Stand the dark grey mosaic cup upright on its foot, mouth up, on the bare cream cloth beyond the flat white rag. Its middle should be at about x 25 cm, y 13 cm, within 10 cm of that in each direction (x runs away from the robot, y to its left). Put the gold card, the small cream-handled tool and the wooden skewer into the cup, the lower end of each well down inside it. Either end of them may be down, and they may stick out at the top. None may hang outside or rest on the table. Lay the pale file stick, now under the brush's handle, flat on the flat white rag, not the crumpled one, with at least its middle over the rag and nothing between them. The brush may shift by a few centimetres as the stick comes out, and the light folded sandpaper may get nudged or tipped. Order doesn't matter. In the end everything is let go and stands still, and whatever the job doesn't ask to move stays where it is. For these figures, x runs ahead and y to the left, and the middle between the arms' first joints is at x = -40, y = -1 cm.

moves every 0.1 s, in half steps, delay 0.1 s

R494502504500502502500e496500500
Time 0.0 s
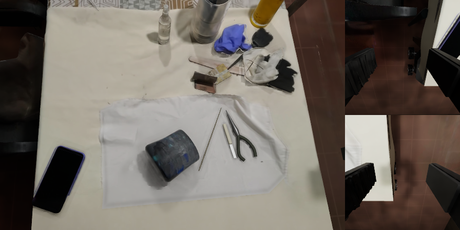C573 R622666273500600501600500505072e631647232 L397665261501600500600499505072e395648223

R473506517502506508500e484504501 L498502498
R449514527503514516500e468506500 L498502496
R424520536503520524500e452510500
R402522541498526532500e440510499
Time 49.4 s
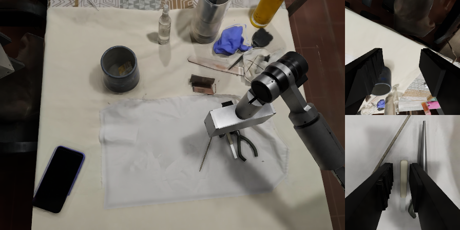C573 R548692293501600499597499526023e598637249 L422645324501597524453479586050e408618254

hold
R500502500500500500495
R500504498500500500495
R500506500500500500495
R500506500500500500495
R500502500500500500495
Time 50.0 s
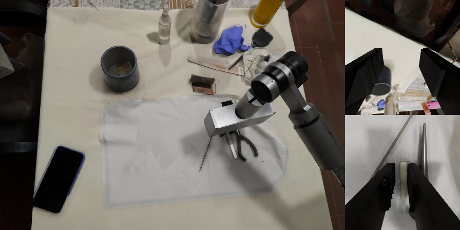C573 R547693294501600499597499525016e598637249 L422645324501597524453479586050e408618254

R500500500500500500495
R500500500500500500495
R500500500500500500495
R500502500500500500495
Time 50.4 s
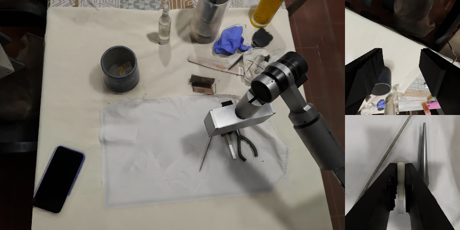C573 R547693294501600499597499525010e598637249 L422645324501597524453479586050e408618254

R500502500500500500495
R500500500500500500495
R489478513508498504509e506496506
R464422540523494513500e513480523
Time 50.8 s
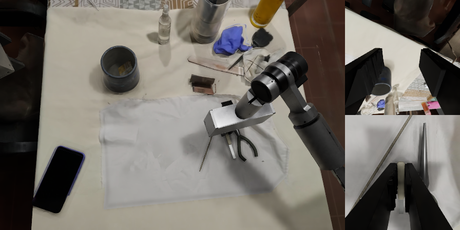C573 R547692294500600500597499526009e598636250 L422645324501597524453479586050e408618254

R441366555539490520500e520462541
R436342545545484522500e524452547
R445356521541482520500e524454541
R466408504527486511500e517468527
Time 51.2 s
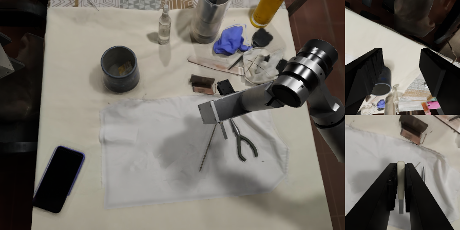C573 R535665303485595526593505535010e602630256 L422645324501597524453479586050e408618254

R488466499510494503500e505486512
R498492500
hold
hold
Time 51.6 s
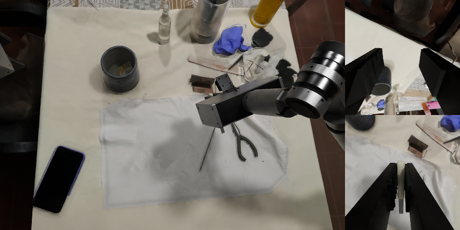C573 R532657303480592533592505540010e603626259 L422645324501597524453479586050e408618254

hold
R494500506502500502500e500502498
R477496515504498506500e492504496
R456490528507496512500e482504493
R440486539511496517500e476506491
R427484548515496517500e467506488
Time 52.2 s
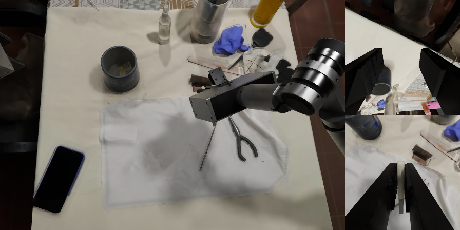C573 R525655308474589537590509541010e601626259 L422645324501597524453479586050e408618254

R419480558519494519500e461506486
R413478562521494521500e457508482
R413478562523494519500e453508478
R415478560525492517500e449508475
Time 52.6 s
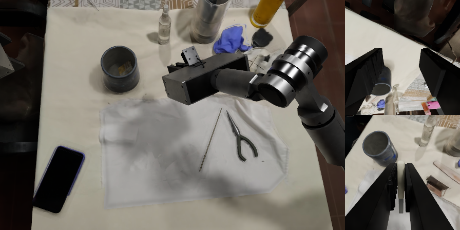C573 R507650321459577549587516547010e593628255 L422645324501597524453479586050e408618254

R419482556525492515500e449506473
R423486550527494511500e451504473
R428490538528494507500e453504472
R430492528526492505500e456504470
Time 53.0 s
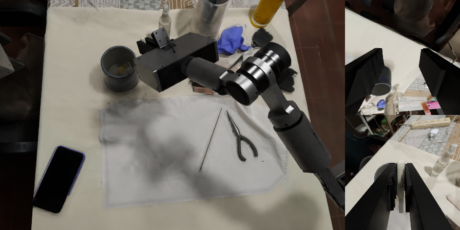C573 R492647333450563560583515554010e584629250 L422645324501597524453479586050e408618254

R439498521524492503500e461502472
R443500511524494503500e465504472
R452502502520494501500e471504474
R460504496514494499500e477500481
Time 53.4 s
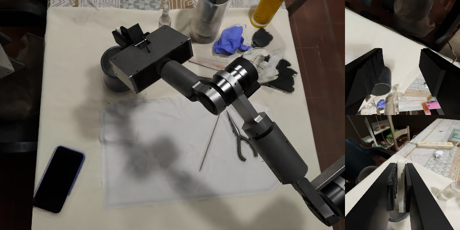C573 R478644338444548568579506561010e575630244 L422645324501597524453479586050e408618254

R470502496512496501500e483500485
R484502497506496500500e492502492
R494504498e498500498
hold
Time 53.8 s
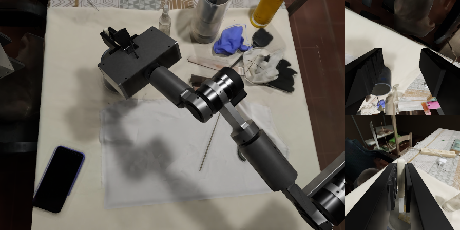C573 R472645338442542570577500564010e571630241 L422645324501597524453479586050e408618254

hold
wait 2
R498526502e500504496
R496586504e503512490
R500632498e505516486
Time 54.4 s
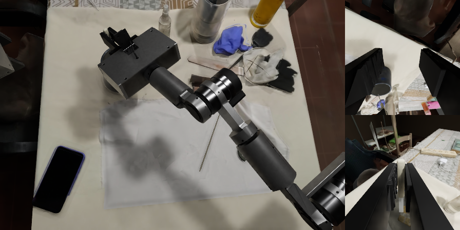C573 R471649339441540570577500564010e571630241 L422645324501597524453479586050e408618254

R506614494e505514488
R506552496e502506494
R502510498
hold
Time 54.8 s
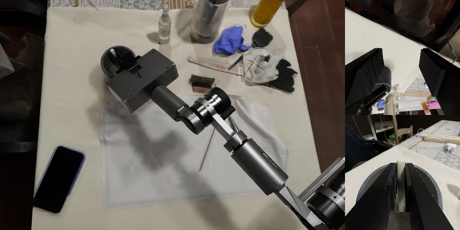C573 R472667338442542570577500564010e572633239 L422645324501597524453479586050e408618254

hold
hold
R500500500502500500514
R500500500500500500511
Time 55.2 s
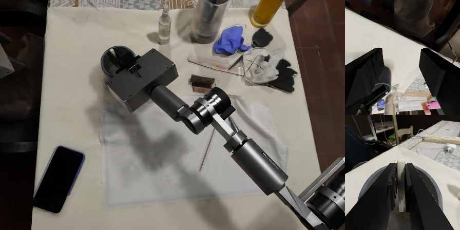C573 R472667338442542570577500564015e572633239 L422645324501597524453479586050e408618254

hold
hold
hold
hold
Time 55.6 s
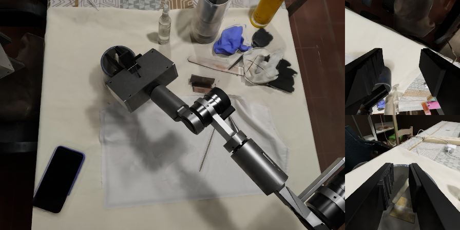C573 R472667338442542570577500564021e572633239 L422645324501597524453479586050e408618254

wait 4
R502496498e500502498
R504488492498500498500e504506496
R511478485494500496500e508510496
R519466477492500494500e512514495
R526462469492500494500e514516493
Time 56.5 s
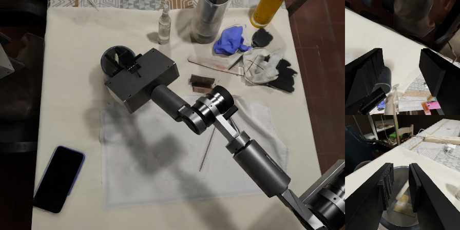C573 R473663335442545568577501564021e573634238 L422645324501597524453479586050e408618254

R530462466492500494500e516516493
R532466466492500494500e514514495
R528474471494500494500e510510495
R519484481e506508496
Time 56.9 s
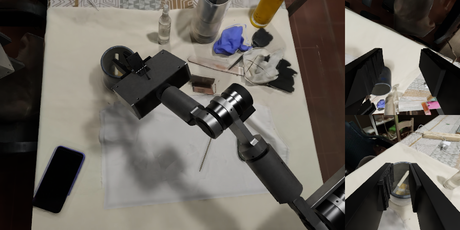C573 R479655327445552565576500564021e576637236 L422645324501597524453479586050e408618254

R506494492e502504498
hold
hold
hold
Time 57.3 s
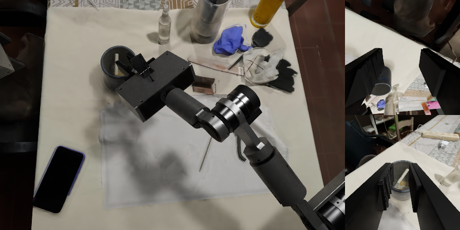C573 R481654326445553565576500564021e577638236 L422645324501597524453479586050e408618254

hold
R502502498496502500500e498498502
R508510492490506501500e500498504
R517520485482510501500e506498506
R529528479474514501500e507496510
R540532472468520500500e509496513
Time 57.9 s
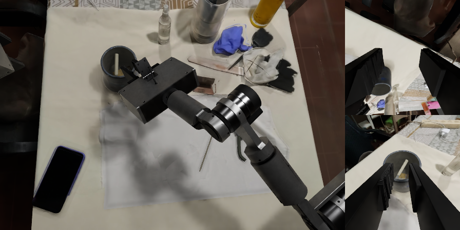C573 R484658323449560562580507559021e578638237 L422645324501597524453479586050e408618254

R548536464464524498500e511496515
R556538459462528496500e513494517
R567538453462534496500e515494519
R575534450462538494500e517494519
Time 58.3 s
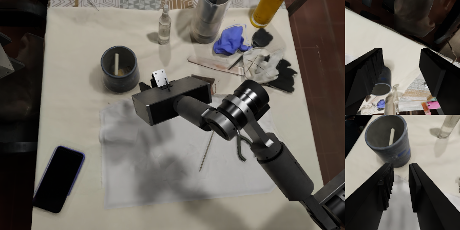C573 R494666316460575552589519541021e579637240 L422645324501597524453479586050e408618254

R581530446464542490500e515492519
R587524442467544486500e515492519
R589518443471544484500e515492517
R585510448477542485500e515494515
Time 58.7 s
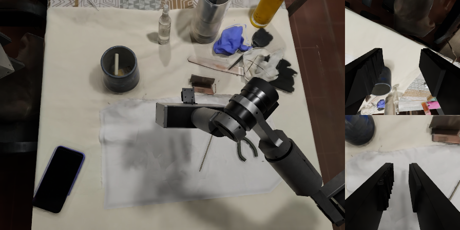C573 R512674303481591538598519504021e583636244 L422645324501597524453479586050e408618254

R581506450481540485500e515494515
R572500458485536485500e513496513
R560498465489528487500e509496511
R543498474495520490500e508498506
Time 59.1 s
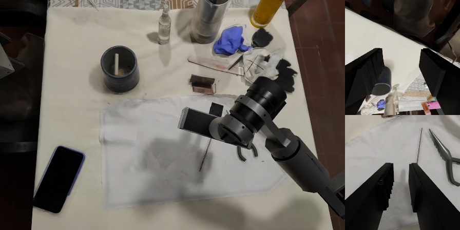C573 R532675290504597524595504469021e586634247 L422645324501597524453479586050e408618254

R525498485496512494500e504498504
R506498494e502498502
hold
hold
